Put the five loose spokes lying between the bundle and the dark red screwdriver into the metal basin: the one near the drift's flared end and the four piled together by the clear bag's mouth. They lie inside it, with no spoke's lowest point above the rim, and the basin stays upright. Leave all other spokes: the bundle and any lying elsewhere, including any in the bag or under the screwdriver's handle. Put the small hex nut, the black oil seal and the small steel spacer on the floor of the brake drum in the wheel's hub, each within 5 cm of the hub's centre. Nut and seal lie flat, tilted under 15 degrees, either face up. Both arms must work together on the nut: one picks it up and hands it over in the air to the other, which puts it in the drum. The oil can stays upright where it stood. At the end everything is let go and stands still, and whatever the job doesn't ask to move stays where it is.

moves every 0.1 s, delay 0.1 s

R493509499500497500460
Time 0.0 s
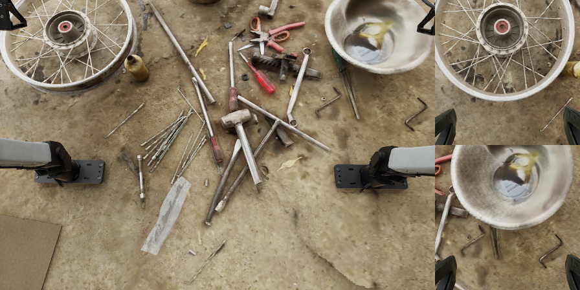C573 R619622355500588547600501497098 L378622357500589546600501499098

R485518497500494500460
R479527496500491500460
R474526497503488499465
R474525499505488499474
R474525501505487499491
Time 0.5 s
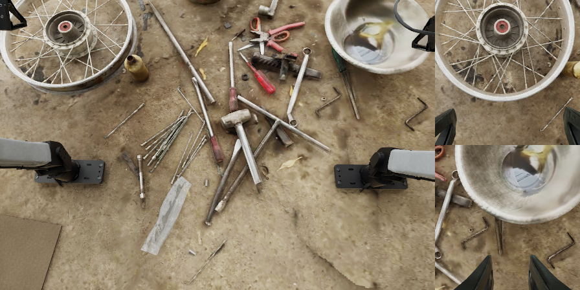C573 R612634352495590543600502507025 L378622357500589546600501499098

R474526503505487499500
R474527503505487499500
R474528503505488499500
R475527503505488500500
R476527504506489500500
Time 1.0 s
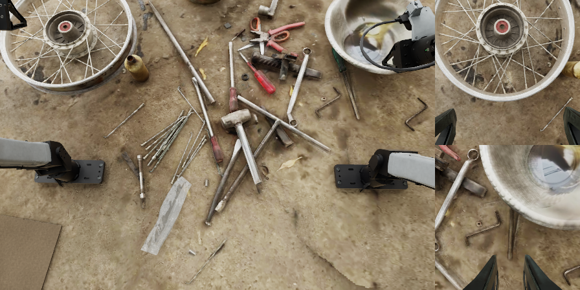C573 R603647349489591541598502522025 L378622357500589546600501499098

R477527504506489500500
R476528503506489500500
R477528504506489500500
R477529504506490500500
R478529505505490500500
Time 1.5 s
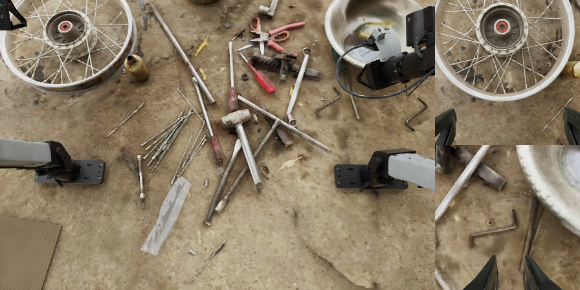C573 R594661347483590539593502536025 L378622357500589546600501499098

R479529505506491500500
R480529506506492500500
R486520507505494500500
R489518508504495501500
R491516509505496501500
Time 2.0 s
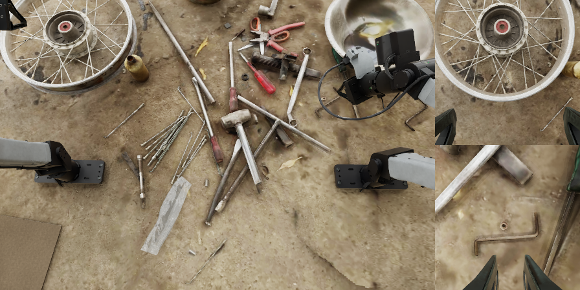C573 R587674345479590539589501546025 L378622357500589546600501499098

R490520505503496501500
R490516503502496500500
R492512505503497501500
R494509505503498501500
R495510503502498501500
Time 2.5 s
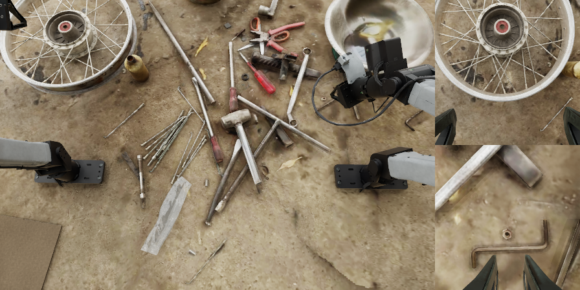C573 R585681346478589540588500548025 L378622357500589546600501499098

R495509502
R495509502
R495509501
R495510501
R495507501
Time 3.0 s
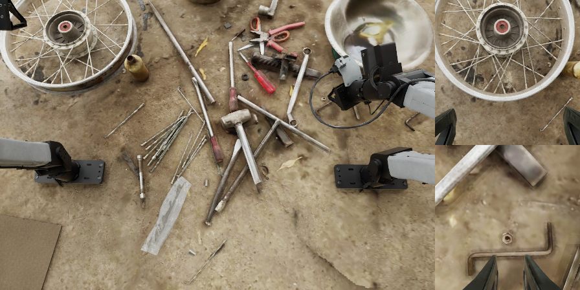C573 R584685346478589540587500549025 L378622357500589546600501499098

R496504501
R496501501
R497501500
R497501499
R497501499
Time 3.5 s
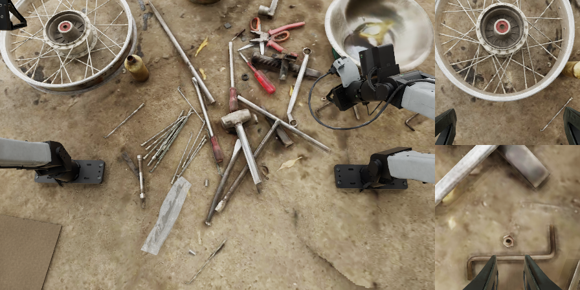C573 R584685347477588541587500549025 L378622357500589546600501499098

R498501499
hold
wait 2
R499503501500505500500
R498505502500512500500
R498507503500515499500
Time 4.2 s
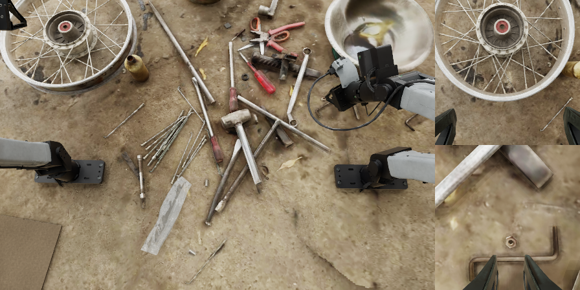C573 R583686347477588541587500549025 L378622357500589546600501499098

R500506505500517499500
R503507507501514499500
R504508507502512500500
R504509506502508500500
R502508506502505500500
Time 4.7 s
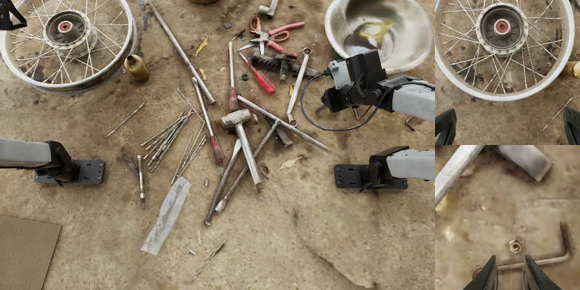C573 R581690347483589542593500537025 L378622357500589546600501499098

R501507507502503500500
R500506508502502500500
R500505506
R500505506
R501505505
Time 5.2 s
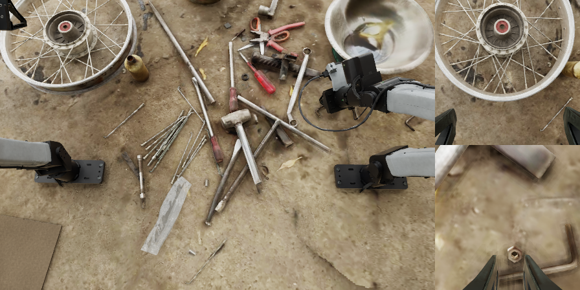C573 R581694348484589542594501535025 L378622357500589546600501499098

R501505505
R501503504
R501500504
R502500502
R502500502
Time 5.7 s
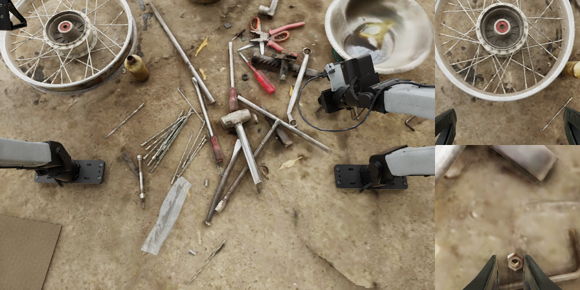C573 R581695349483589543594501535025 L378622357500589546600501499098

R502500502
R502500501
R502500501
hold
hold
hold
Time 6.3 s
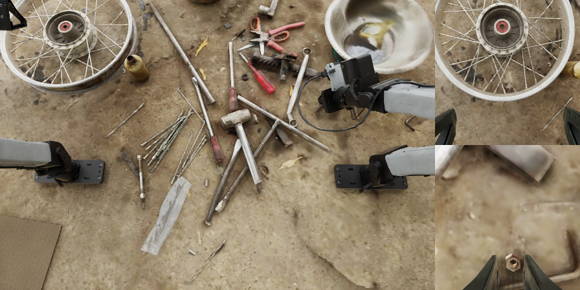C573 R581695349484588544594500534025 L378622357500589546600501499098

hold
R500500500500500500484 L510503500504504498460
R500500500500500500484 L521506501508507496460
R500500500500500500492 L533507501512512493460
L541501504517515492462
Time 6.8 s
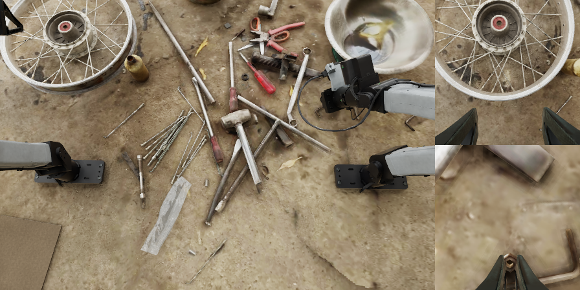C573 R582695349485588544594500534012 L382627355504588546600499494050

R500491501 L544497507520516490472
R499483502 L544498510521516489490
R499475503 L544498511520516488500
R498467505 L545497511520517488500
R496463505502499501500 L546495511520517487500
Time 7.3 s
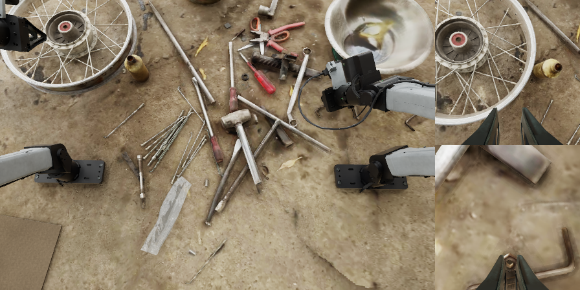C573 R581692350485589544594500534012 L395632355521579558597492476022

R495463502501499502500 L547494510519517486500
R489462500502496504500 L547492510519517486500
R483460500504494507500 L547491509519518486500
R474461500506491511500 L547491508518518486500
R468462501507489514500 L547491507518518485500
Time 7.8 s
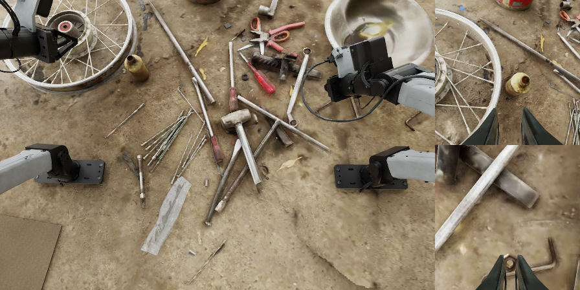C573 R579679352481586548593501536012 L411637357543566562588486454022

R462464503509487516500 L547489507518518485500
R458464504510485518500 L547489506518519485500
R454462507513484519500 L547487505518519485500
R451460510515483521500 L547487504517519485500
R449460511517482521500 L548488503516520485500
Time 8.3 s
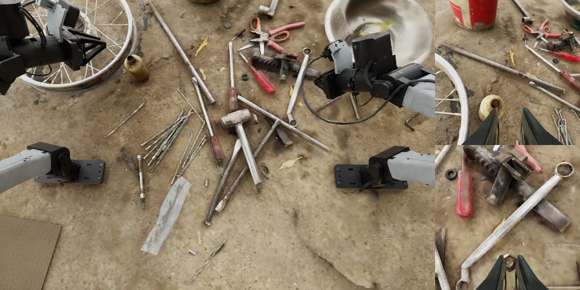C573 R567670351461577550587513549012 L427641359564550558573483434022

R449460511517481522500 L547489503516520485500
R449464509517480521500 L547489502516520485500
R449469507516479520500 L547488501515520485500
R449471505516478520500 L547487500515520486500
R449469505517478520500 L546486498515519486500
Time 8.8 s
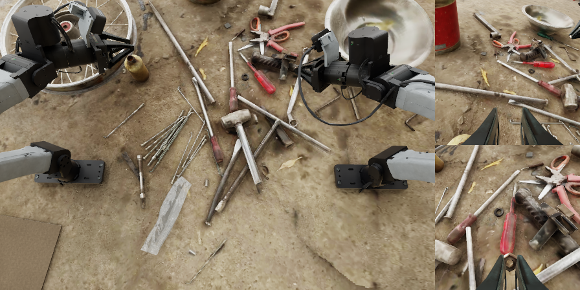C573 R551661354435557550571522566012 L444645361582535546554482418022

R449467505518477520500 L545487497515519486500
R449466504519477520500 L544487496514519486500
R449465504520477519500 L544488496514519486500
R448462504521477519500 L544487495513519486500
R448457505522477520500 L544485494513518486500
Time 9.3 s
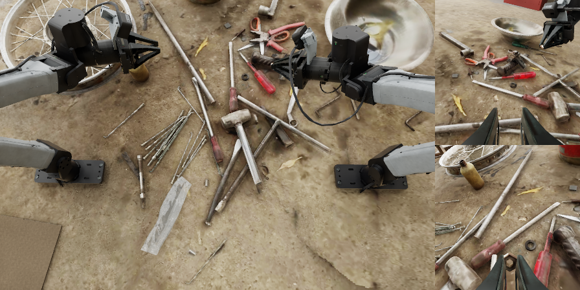C573 R535659356416538539550525583012 L461649361593522529533485407022

R448454505523477520500 L544481495514518486500
R450456504523477520500 L544478496514517486500
R451459501522478518500 L542479496513516487500
R465465499518483514500 L530480495510511489500
R470468497516485512500 L526482494509509491500
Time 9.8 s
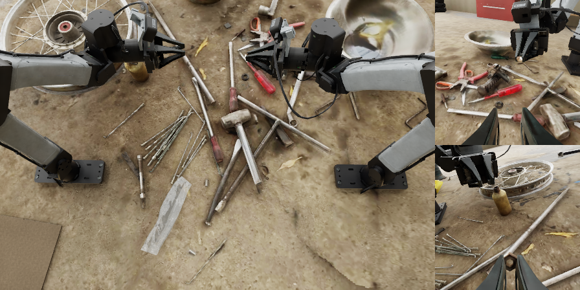C573 R517653359404516522525518595012 L477651362599511512513491401022

R474471497515487511500 L524484495507508492500
R473476498513488510500 L525486496507508493500
R477481497511490508500 L521490496505507494500
R481483497509492506500 L517491496504505495500
R484483498508493506500 L515490496504504496500
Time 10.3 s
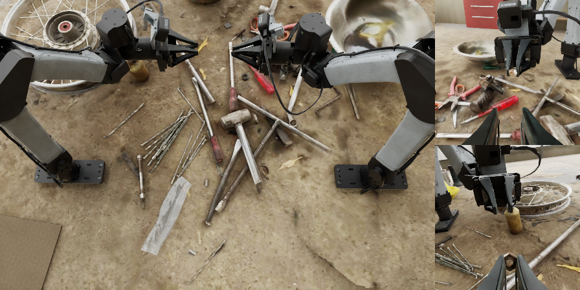C573 R508648359401505511512510599012 L486650361600505505505496400022

R485485498508494505500 L514490497503504496500
R486488498507494504500 L513491497503503496500
R487489497506495504500 L513493498503503496500
R487488498506495504500 L513494497502503497500
R488489498506495504500 L513493498503503497500
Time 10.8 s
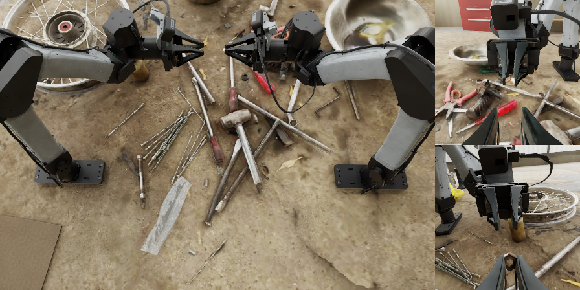C573 R504647359400502508508507599012 L489650361600503503503497400022

R490489498506496503500 L510492498503502497500
R494490498505496503500 L507493499502502497500
R495490498505497503500 L505494499502501497500
R496490498505497503500 L505494499502501497500
R496491499504497502500 L504493499502501497500
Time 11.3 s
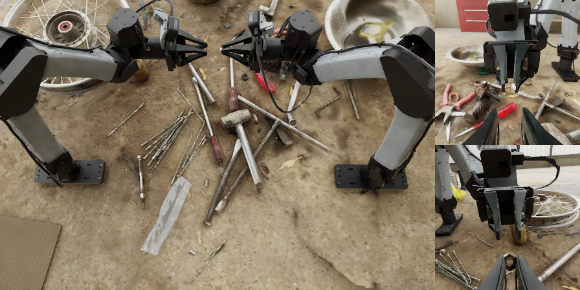C573 R502646359400501506506506600012 L491649361600503501501498400022

R496491498504497502500 L504493499502501498500
R497493498504498502500 L504494499
R498497498502499501500 L503496499
L501498499
hold
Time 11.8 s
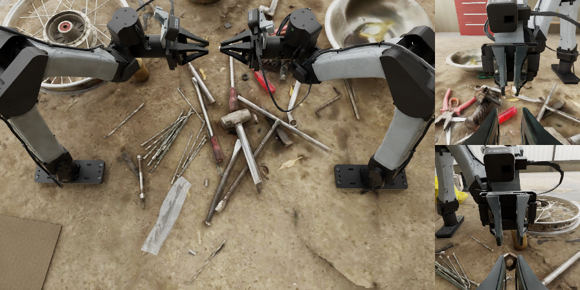C573 R502644358400498504504502600012 L492647361600501501501500400022

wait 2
L505501500
L509501499
L509501499
L509501500
L508501501
